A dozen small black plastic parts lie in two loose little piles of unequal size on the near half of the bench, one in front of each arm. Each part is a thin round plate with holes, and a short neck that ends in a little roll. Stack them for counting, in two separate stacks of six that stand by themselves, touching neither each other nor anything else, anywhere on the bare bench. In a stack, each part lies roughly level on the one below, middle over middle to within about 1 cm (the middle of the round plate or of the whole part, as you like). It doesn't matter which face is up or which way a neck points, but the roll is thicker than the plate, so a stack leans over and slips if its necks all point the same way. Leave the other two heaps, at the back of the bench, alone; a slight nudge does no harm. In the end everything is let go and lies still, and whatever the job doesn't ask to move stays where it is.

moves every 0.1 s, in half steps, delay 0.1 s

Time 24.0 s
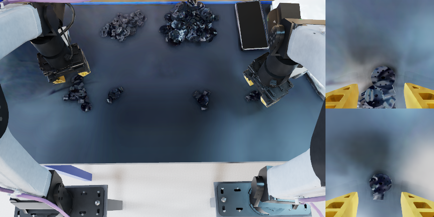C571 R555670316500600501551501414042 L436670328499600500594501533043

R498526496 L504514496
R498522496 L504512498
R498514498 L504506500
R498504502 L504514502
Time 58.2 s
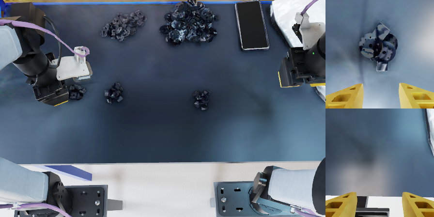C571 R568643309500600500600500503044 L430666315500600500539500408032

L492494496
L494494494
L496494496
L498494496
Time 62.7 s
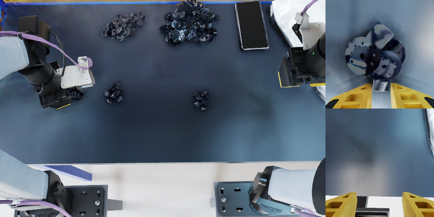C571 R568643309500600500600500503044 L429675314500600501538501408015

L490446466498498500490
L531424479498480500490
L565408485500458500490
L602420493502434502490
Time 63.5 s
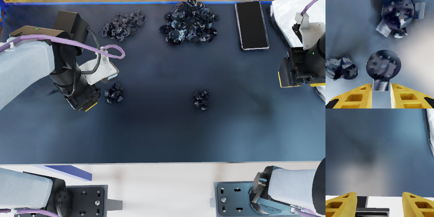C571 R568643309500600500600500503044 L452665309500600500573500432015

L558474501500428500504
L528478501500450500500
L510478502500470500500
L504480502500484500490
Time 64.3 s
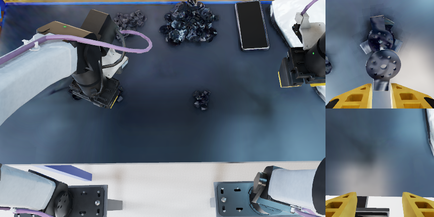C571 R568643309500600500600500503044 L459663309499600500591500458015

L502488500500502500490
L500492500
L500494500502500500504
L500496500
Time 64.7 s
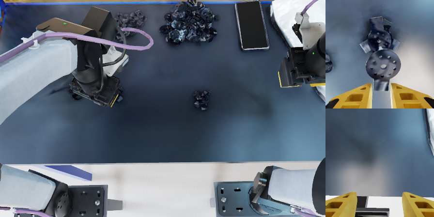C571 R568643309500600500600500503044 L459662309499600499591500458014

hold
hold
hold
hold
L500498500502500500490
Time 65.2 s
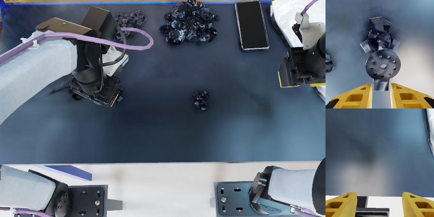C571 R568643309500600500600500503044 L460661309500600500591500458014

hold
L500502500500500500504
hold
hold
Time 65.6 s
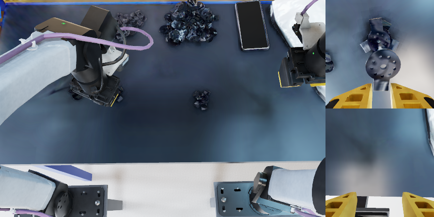C571 R568643309500600500600500503044 L460661309500600500590500457014

L498530508
L499558516
L499566516
L499568514
L499546514
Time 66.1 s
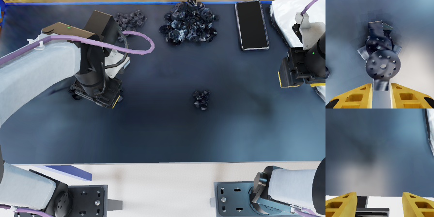C571 R568643309500600500600500503044 L460667309499600499590500457014

L499530514
L498522510
L496522506
L494522502
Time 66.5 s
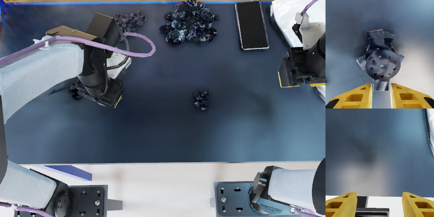C571 R568643309500600500600500503044 L460668311500600502590501457014

L494522500
L494518500
L496510502
L496502504500502500514
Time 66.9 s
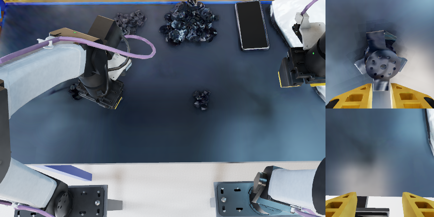C571 R568643309500600500600500503044 L460671311500600500591500458014

L498498502500502500510
L498470500500498500505
L498444500
L486436507496460502500
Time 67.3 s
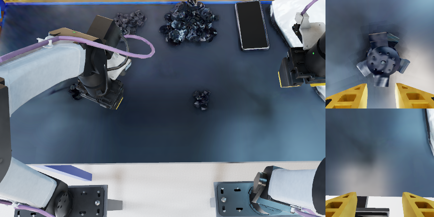C571 R568643309500600500600500503044 L460670311499600499590500457024

L473434513496424504500
L457450516492382508507
L448466510488356511507
L446478508485340515500
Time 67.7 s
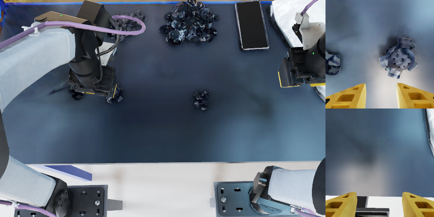C571 R568643309500600500600500503044 L454664316499600498600501500031

L444488509483334519500
L448490506485338523500
L448486506487344525500
L460494500489374525500
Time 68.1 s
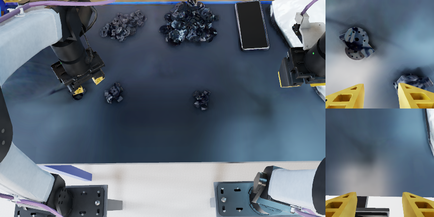C571 R568643309500600500600500503044 L446664319497599490571509570031

L468506497489402521500
L480506491491438516500
L488498491493464512500
L492488492496480510500
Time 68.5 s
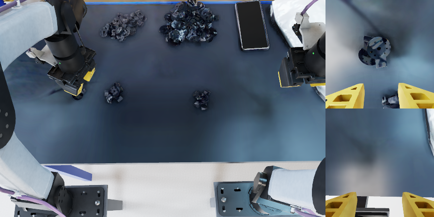C571 R568643309500600500600500503044 L443666320496599486542515590031

L492488492496486508500
L492488492496490506500
L492488492496492506500
L494488494496496506500
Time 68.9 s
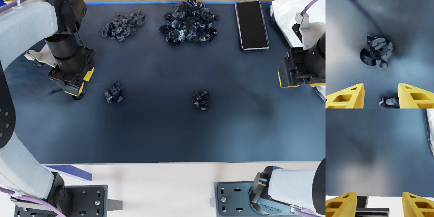C571 R568643309500600500600500503044 L443666319495599485536515592031

L494490494496498504500
L498492496
L500496496
hold
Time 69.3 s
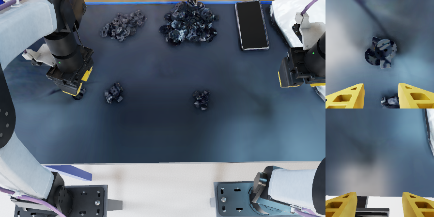C571 R568643309500600500600500503044 L442665319494598484535517592031

hold
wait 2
L502520502
L502542504
L502548502
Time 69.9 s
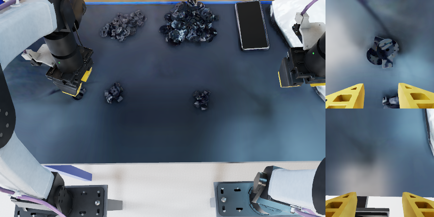C571 R568643309500600500600500503044 L442665319493598483534518592031

L502554502
L502540500
L502528504
L502522502
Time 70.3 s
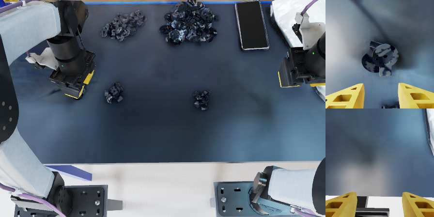C571 R568643309500600500600500503044 L442669319493598483534518592031

L502520498
L502520496
L502520496
L502516498
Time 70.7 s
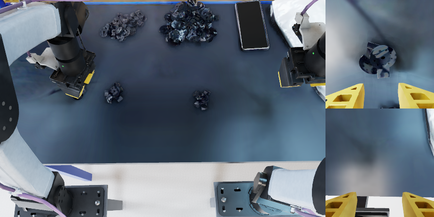C571 R568643309500600500600500503044 L442670319493598483534518592031

L502510500
L502512502
L502516500
L502518500
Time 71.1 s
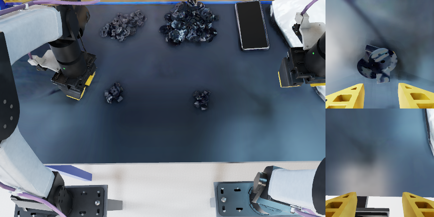C571 R568643309500600500600500503044 L442672319493598484534517592031

L502516498
L502514500
L502512500
L502508500500500500480
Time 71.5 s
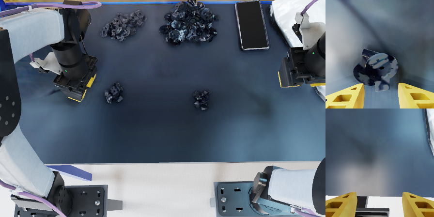C571 R568643309500600500600500503044 L442675319493598484534518592031

L502508500500500500480
L500506498498500500488
L500504496498498500493
L500504496498498500493
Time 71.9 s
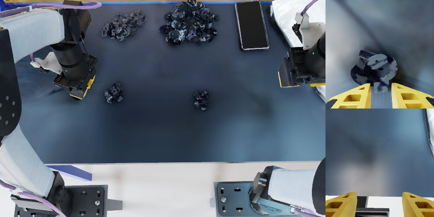C571 R568643309500600500600500503044 L442675319494599485534517592017

L502504496498500500493
L502504496
L504474496
L506442496
L548416490500502498490
L590394488506506496490
L639406484510512494490
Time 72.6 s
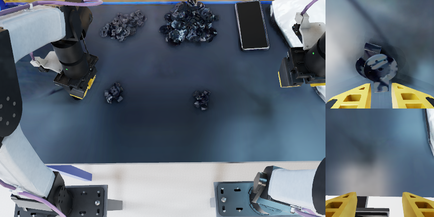C571 R568643309500600500600500503044 L445672319493598483535519592017

L665428474512510491490
L673452470510506490490
L673462470510504490490
L673468476510502490490
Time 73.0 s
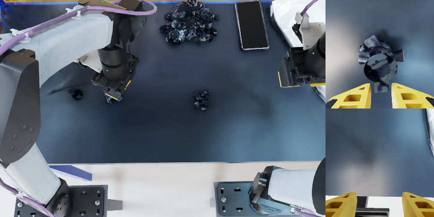C571 R568643309500600500600500503044 L475664315493599491548511587017

L673476478508500490490
L673482476506502490490
L673480476506502490490
L663478476506502492490
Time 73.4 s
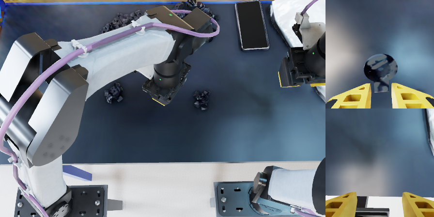C571 R568643309500600500600500503044 L504664311496600497555504584017

L653478473504502494490
L609482477502500496490
L571488483500500500490
L527486487
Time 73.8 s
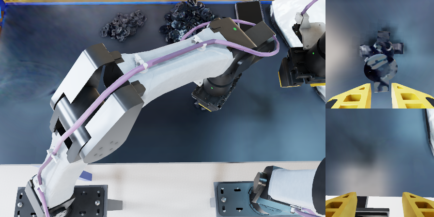C571 R568643309500600500600500503044 L525665308500600501558499581017

L508482496
L498480496
L498478498
L500478500
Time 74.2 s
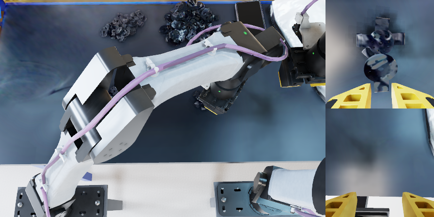C571 R568643309500600500600500503044 L527666307499600500557501582017

L500478500
L500480500
L500486500
L500492500
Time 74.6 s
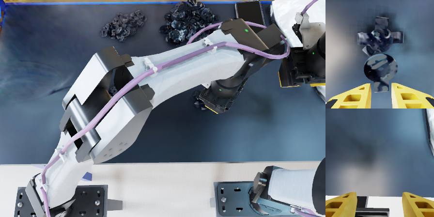C571 R568643309500600500600500503044 L528664307499600500557501582017

L500492500
L502494500
L502496500
L502496502
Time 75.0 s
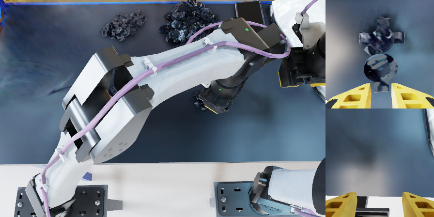C571 R568643309500600500600500503045 L527664307498600499557502582017

L502496502
L502496502
L502496500
L502496502
L502496502
L502496502
L502496500
L494522510
L487548519
L485558519
L485558519
L495540516
L499532512
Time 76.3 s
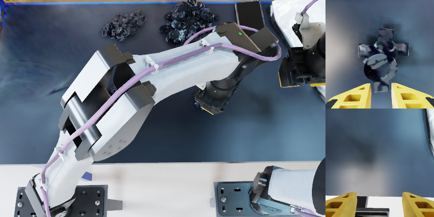C571 R568643309500600500600500503044 L526669309499600500556501583017

L498528506
L494528504
L492528502
L492528502
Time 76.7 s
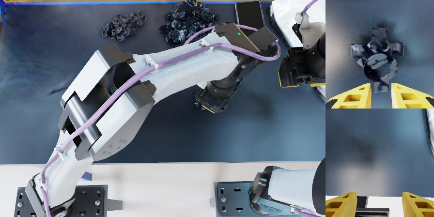C571 R568643309500600500600500503045 L526669309500600501556499583017

L492524502
L494518504
L496514502498500500514
L496510500498500500510
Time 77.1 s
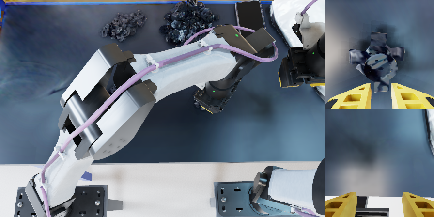C571 R568643309500600500600500503045 L526671310500600501557500582019

L494478498498500500507
L494448498
L452440500498498500500
L410434504500494500500
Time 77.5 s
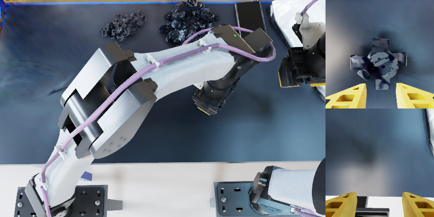C571 R568643309500600500600500503045 L524671310499600500557501582026

L360438506500492498517
L340440511504492494517
L341450517508494490509
L347462521510498490500
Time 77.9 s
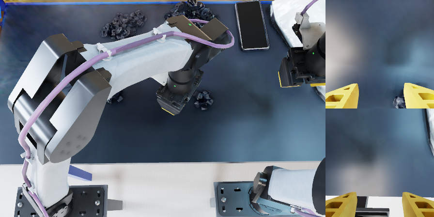C571 R568643309500600500600500503045 L500667310495600496551507586043

L351468523510500490500
L349472523510500490500
L347472523512502491500
L347472521512504491500
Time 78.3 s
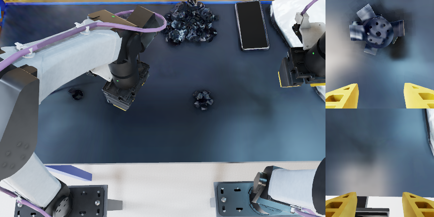C571 R568643309500600500600500503045 L467666313497600495544506590043

L357474521512506493500
L363476518510508494500
L401488515510510496500
L432498511510512496500
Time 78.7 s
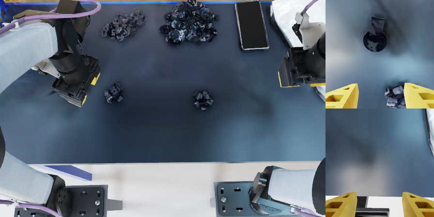C571 R568643309500600500600500503045 L441666315499600495539505592043

L474494509510514498500
L495488512510512498500
L503484512510508498500
L502484510510504498500
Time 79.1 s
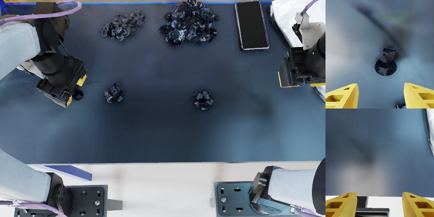C571 R568643309500600500600500503045 L438667316499600496544504590043

L504484508508502498500
L504482508508500498500
L504482508508500498500
L504484506506500498500
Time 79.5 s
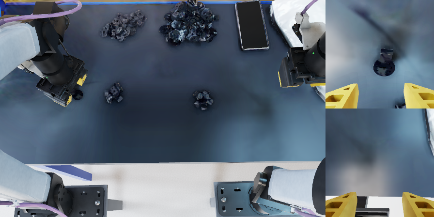C571 R568643309500600500600500503045 L438667316499600498545502589043

L504490504
L502496502
hold
hold
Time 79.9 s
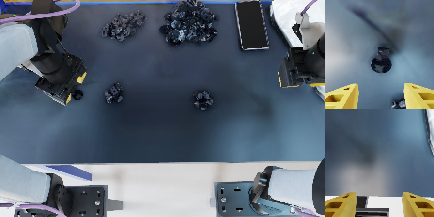C571 R568643309500600500600500503045 L438666316500600499545501589043

hold
L500522502
L502544502500504500500
L502552500
L502556498
L502542500
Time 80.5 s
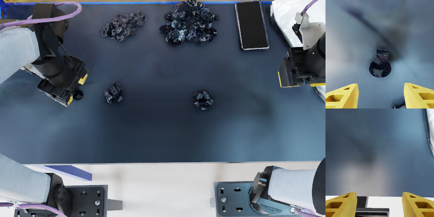C571 R568643309500600500600500503045 L438669317500600501546499589043

L500530500
L500524498
L502522494
L502522492
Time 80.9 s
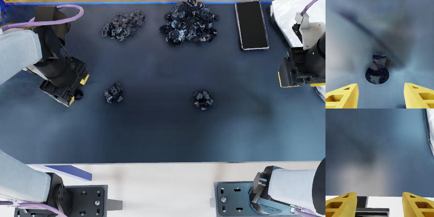C571 R568643309500600500600500503045 L438670318500600502546498589043

L502522490494500500500
L502518492
L500512496
L500514500
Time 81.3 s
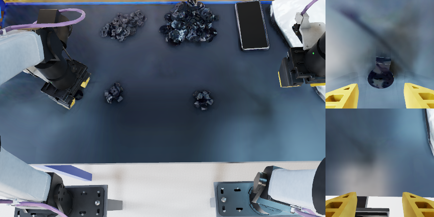C571 R568643309500600500600500503045 L438673317500600500546500589043

L502520500
L500522498
L500518500
L500508504500500500482
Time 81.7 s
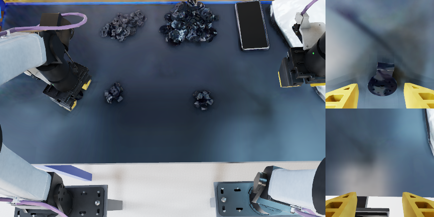C571 R568643309500600500600500503045 L438675316500600499546501589043

L500504500500500500482
L500504500500500502487
L500504500500500502494
L500504500500500502495
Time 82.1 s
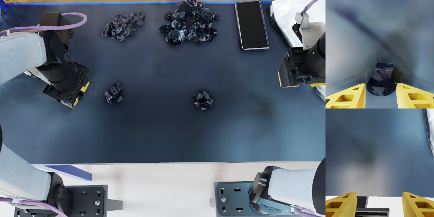C571 R568643309500600500600500503045 L438675316500600499546500589027

L500504500500500502495
L500504502500500502505
L502476502
L504446500
L546420498500508500500
L588398496502516502500
L634412492504524500500
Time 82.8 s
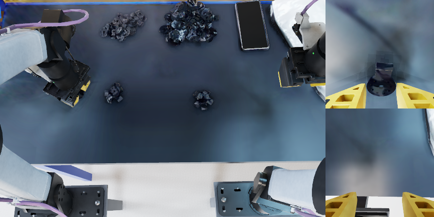C571 R568643309500600500600500503045 L442672317500600499549501587027

L651438481500524502500
L653464473496520502500
L655476477496518502500
L653484481496516504500
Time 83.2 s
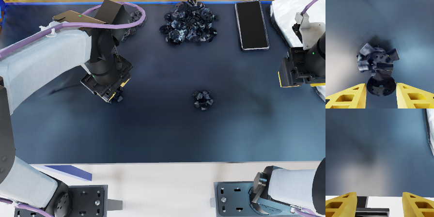C571 R568643309500600500600500503045 L472664315501600502568498573027

L653486483496516504500
L655482485496516504500
L653482485498518504500
L643482483496518504500
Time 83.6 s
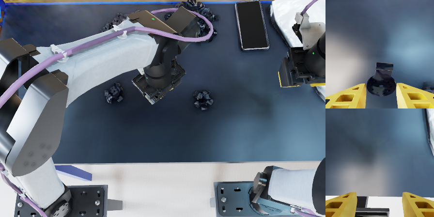C571 R568643309500600500600500503045 L501664314502600502579497561027

L631484480496516506500
L593482482496510508500
L559480481494506508500
L515480483494500510500
